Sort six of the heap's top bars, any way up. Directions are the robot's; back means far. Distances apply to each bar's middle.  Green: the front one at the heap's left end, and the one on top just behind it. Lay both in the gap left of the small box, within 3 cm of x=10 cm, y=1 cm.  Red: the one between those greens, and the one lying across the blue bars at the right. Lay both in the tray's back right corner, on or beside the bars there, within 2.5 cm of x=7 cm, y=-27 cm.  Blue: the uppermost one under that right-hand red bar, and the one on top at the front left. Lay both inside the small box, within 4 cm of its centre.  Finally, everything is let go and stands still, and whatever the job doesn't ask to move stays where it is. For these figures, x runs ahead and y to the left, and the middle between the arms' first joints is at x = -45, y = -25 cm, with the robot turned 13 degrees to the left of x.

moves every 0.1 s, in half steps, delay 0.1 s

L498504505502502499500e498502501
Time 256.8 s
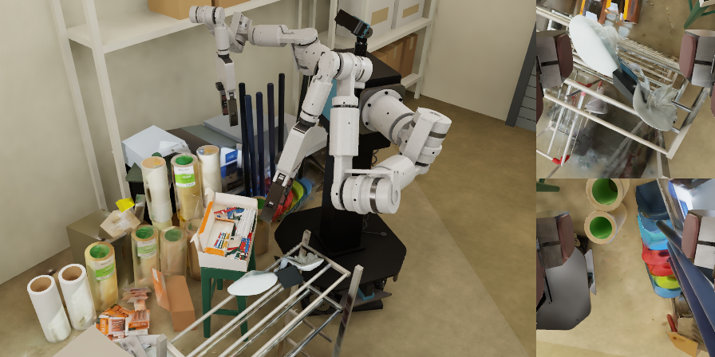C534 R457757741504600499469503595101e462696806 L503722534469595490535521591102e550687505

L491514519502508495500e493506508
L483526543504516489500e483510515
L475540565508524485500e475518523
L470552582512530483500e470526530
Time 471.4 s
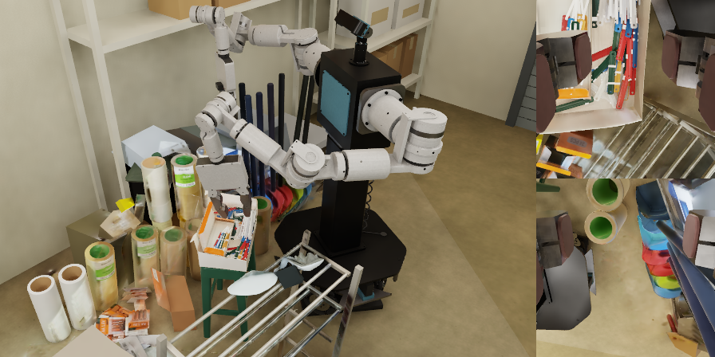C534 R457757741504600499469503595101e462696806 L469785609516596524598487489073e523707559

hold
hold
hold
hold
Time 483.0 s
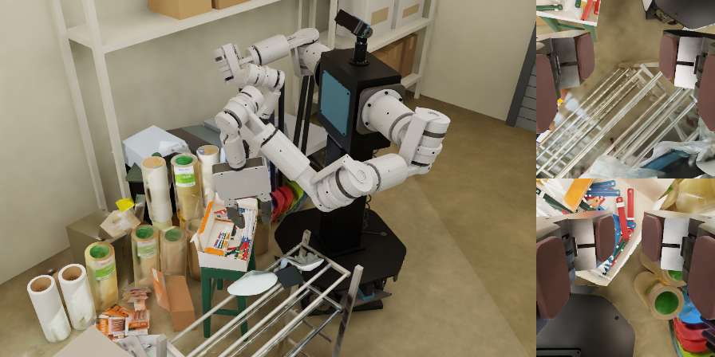C534 R470779660465593504459480589033e465699720 L487755560512595530599487504071e539695515

hold
R500500500500500500508
hold
hold
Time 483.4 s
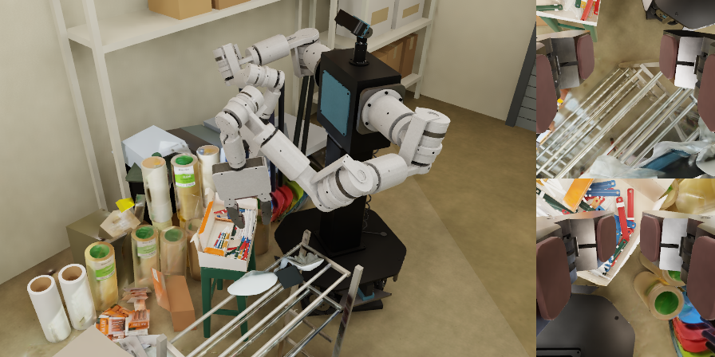C534 R470779660465593504459480589028e465699720 L487755560512595530599487504071e539695515

R500500500500500500507
hold
hold
R500500500500500500505
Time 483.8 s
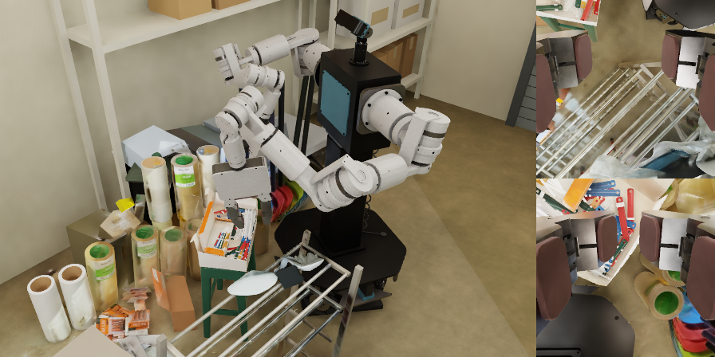C534 R470779660465593504459480589032e465699720 L487755560512595530599487504073e539695515

hold
R500500500500500500506
hold
hold
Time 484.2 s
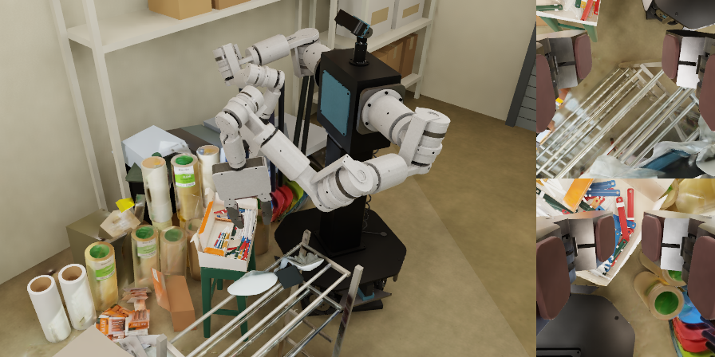C534 R470779660465593504459480589029e465699720 L487755560512595530599487504073e539695515

R500500500500500500506
hold
hold
R500500500500500500507
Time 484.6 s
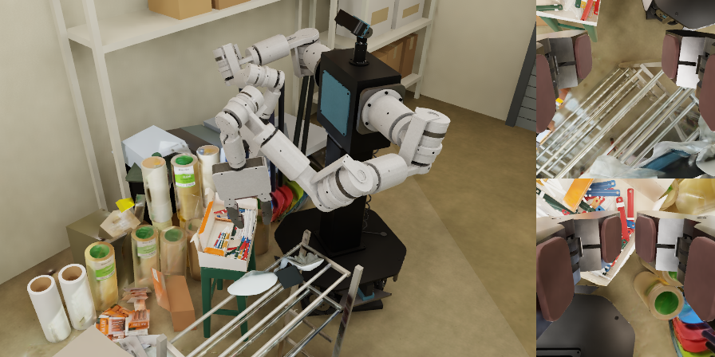C534 R470779660465593504459480589029e465699720 L487755560512595530599487504071e539695515

hold
hold
R500500500500500500508
hold
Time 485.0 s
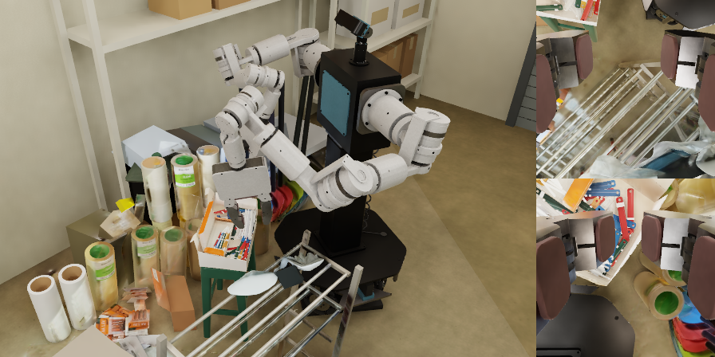C534 R470779660465593504459480589033e465699720 L487755560512595530599487504070e539695515

hold
R500500500500500500508
hold
hold
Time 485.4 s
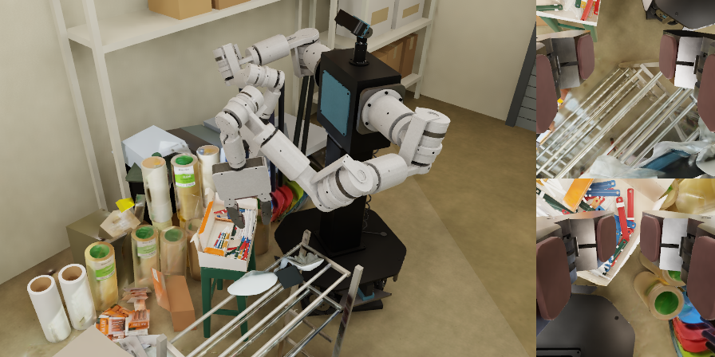C534 R470779660465593504459480589028e465699720 L487755560512595530599487504070e539695515

R500500500500500500508
hold
hold
R500500500500500500507
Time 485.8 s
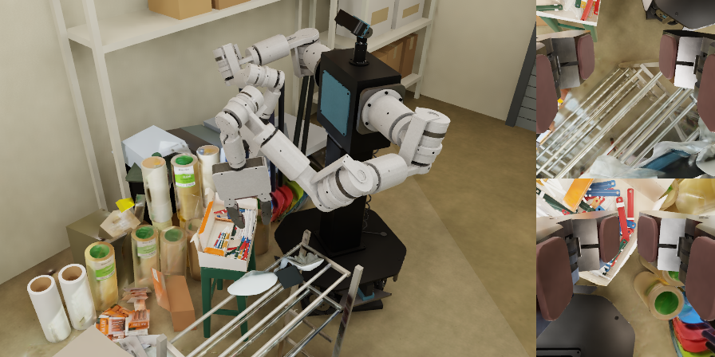C534 R470779660465593504459480589030e465699720 L487755560512595530599487504071e539695515

hold
hold
R500500500500500500506
hold
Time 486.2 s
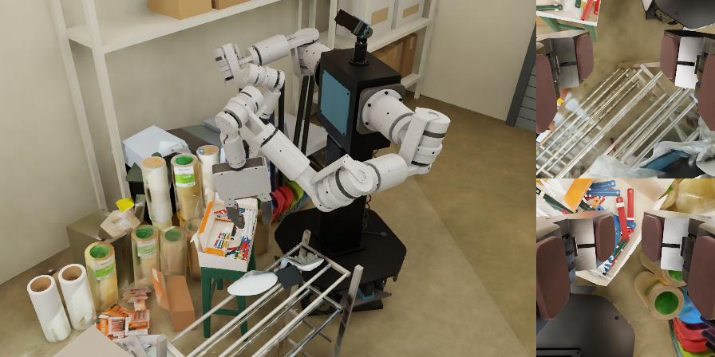C534 R470779660465593504459480589031e465699720 L487755560512595530599487504072e539695515

hold
R500500500500500500506
hold
hold
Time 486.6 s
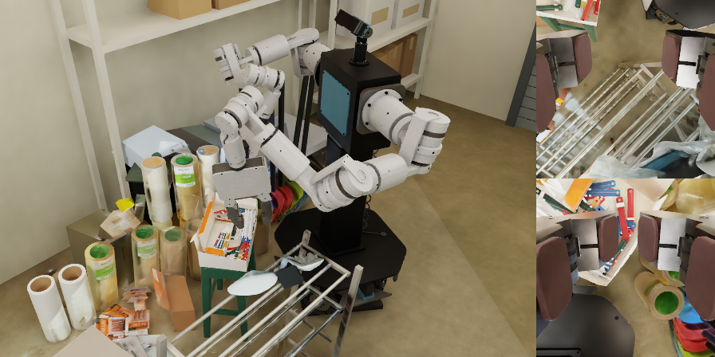C534 R470779660465593504459480589029e465699720 L487755560512595530599487504073e539695515

hold
hold
R500500500500500500505
hold
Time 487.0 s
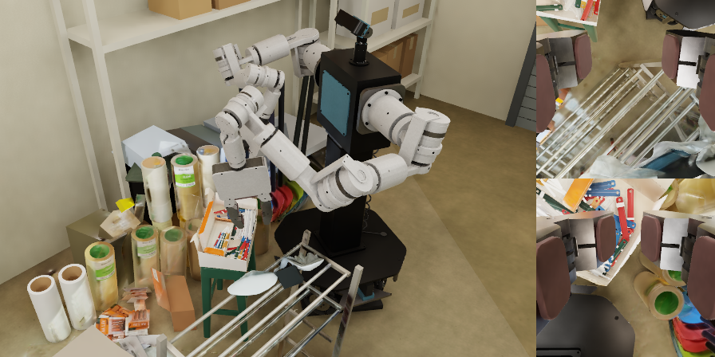C534 R470779660465593504459480589033e465699720 L487755560512595530599487504072e539695515

hold
R500500500500500500505
hold
hold
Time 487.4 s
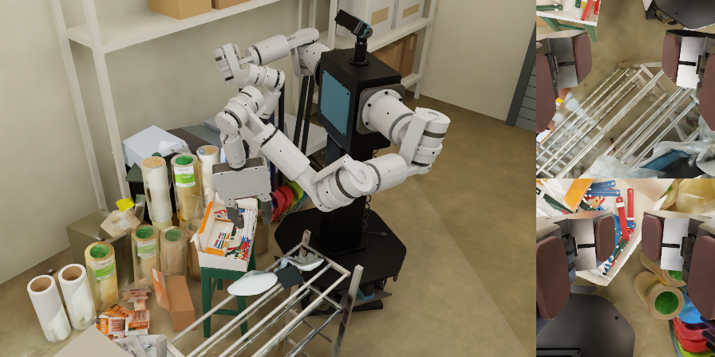C534 R470779660465593504459480589030e465699720 L487755560512595530599487504071e539695515

R500500500500500500505
hold
R493518494498500496500e495510509
R476562482496504491507e489534529
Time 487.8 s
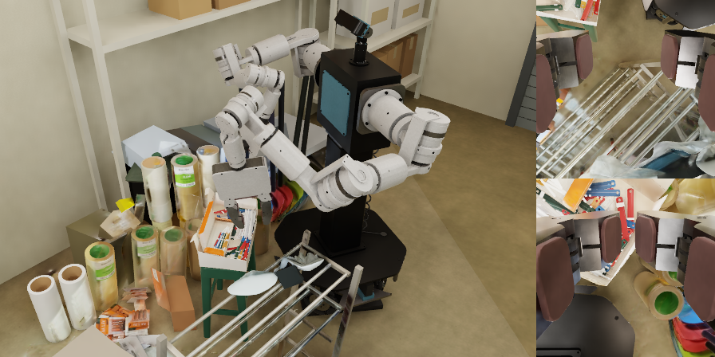C534 R469780659465594504459481589028e464700721 L487755560512595530599487504070e539695515

R454612477491508486500e484560551
R434648487491510485500e485576571
R423660505494510487506e489578576
R428644521497508493500e496568566
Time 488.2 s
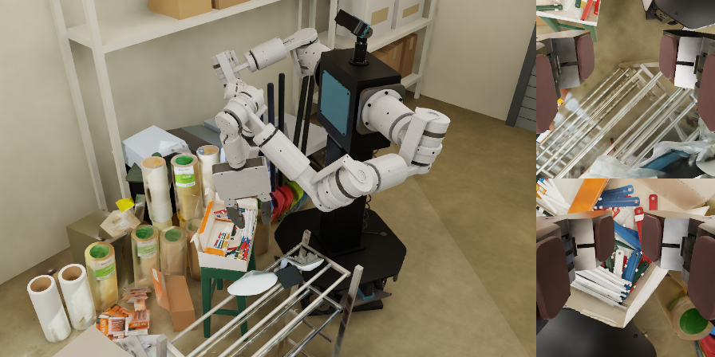C534 R459803654474596499461490592033e462711731 L487755560512595530599487504070e539695515

R453594522498504496500e499544545
R483540515501502497508e500518520
R499508507
R500500500
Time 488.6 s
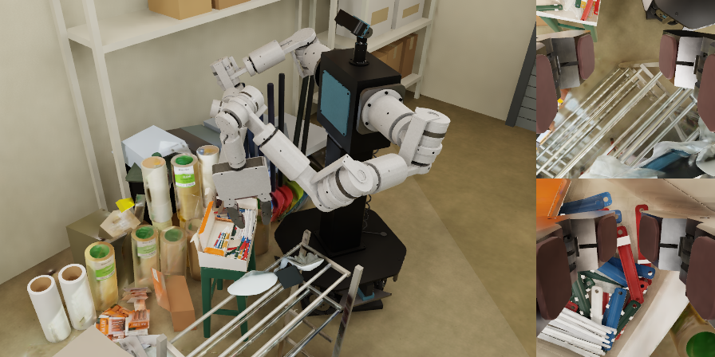C534 R450820658476597499464492593028e461719739 L487755560512595530599487504071e539695515

R500500500500500500507
hold
hold
R500500500500500500506
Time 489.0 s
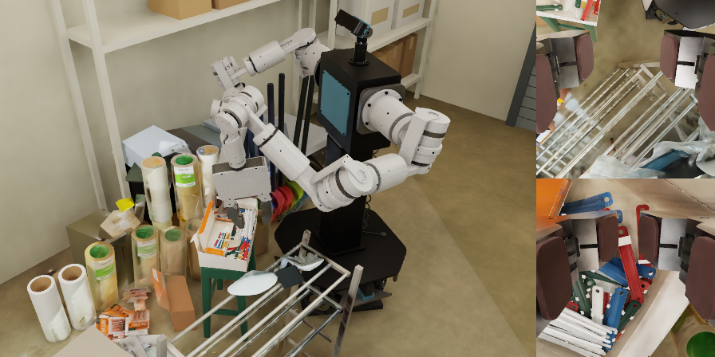C534 R450820658476597499464492593031e461719739 L487755560512595530599487504072e539695515

hold
hold
R500500500500500500506
hold
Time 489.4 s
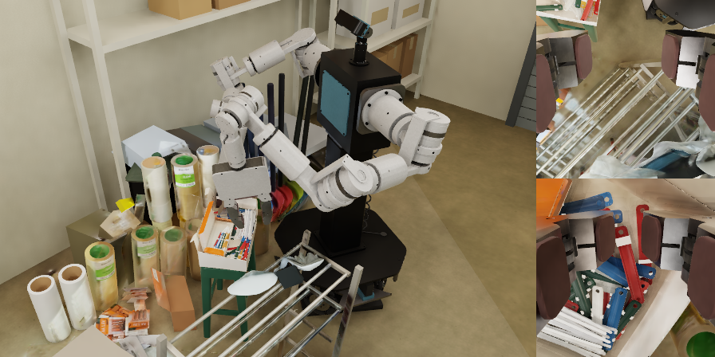C534 R450820658476597499464492593031e461719739 L487755560512595530599487504073e539695515

hold
R500500500500500500507
hold
hold
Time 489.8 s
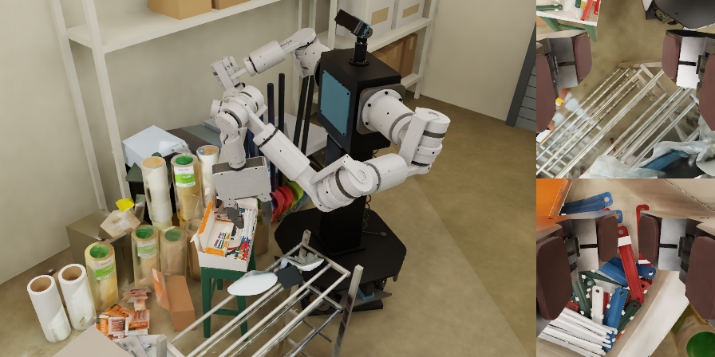C534 R450820658476597499464492593028e461719739 L487755560512595530599487504073e539695515

R500500500500500500507
hold
hold
R500500500500500500505
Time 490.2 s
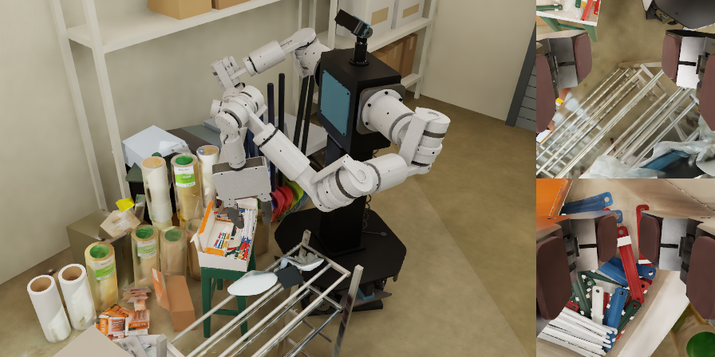C534 R450820658476597499464492593032e461719739 L487755560512595530599487504071e539695515

hold
hold
R500500500500500500506
hold
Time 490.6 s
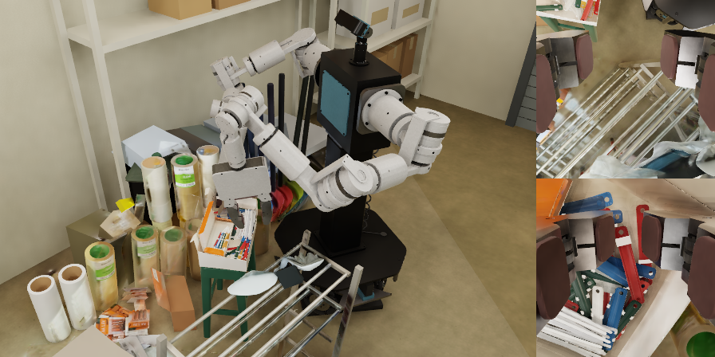C534 R450820658476597499464492593030e461719739 L487755560512595530599487504070e539695515

R500500500500500500505
hold
hold
R500500500500500500505
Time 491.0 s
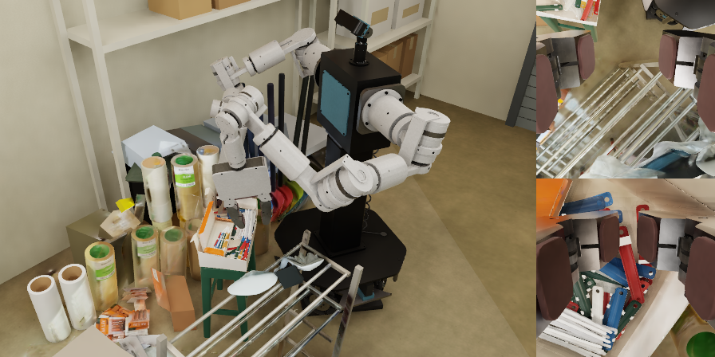C534 R450820658476597499464492593029e461719739 L487755560512595530599487504070e539695515

hold
hold
R500500500500500500505
hold
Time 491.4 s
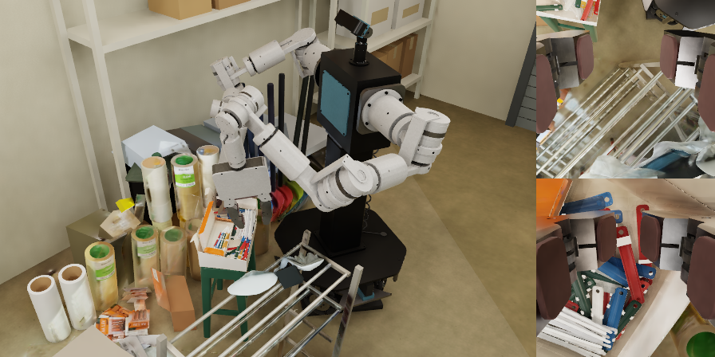C534 R450820658476597499464492593032e461719739 L487755560512595530599487504072e539695515

hold
R500500500500500500507
R499502498
R499504498
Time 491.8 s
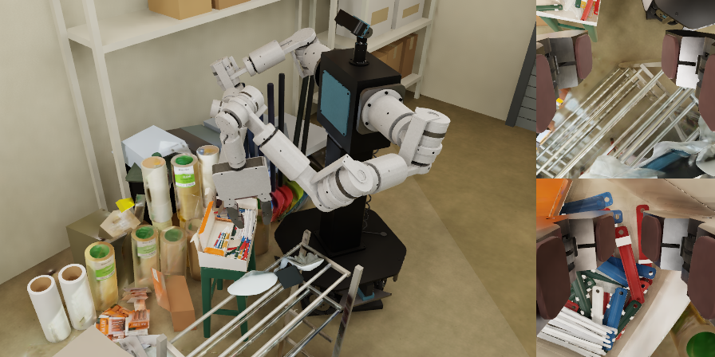C534 R450820658476597499464492593029e461719739 L487755560512595530599487504073e539695515

R502504499500500500507
R502504499
R501504497
R501504497500500500508
